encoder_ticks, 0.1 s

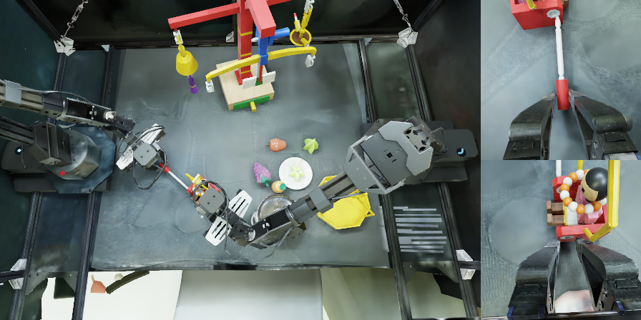R joints 28 41 -8 -55 53 103, -145 78 31, 45 54 -71, 76 -64 0, 17. L joints 15 -11 69 -68 28 119, -25 224 30, -35 -44 -83, -73 68 -5, 13. Camera -257 -3 828, 29 0 -96, -2 -100 0
2372,2509,1954,1423,2654,3220,17,2224,1918,2831,1276,2366,3397,13

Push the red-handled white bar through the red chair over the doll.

2367,2510,1955,1418,2654,3222,17,2219,1900,2829,1275,2359,3373,0
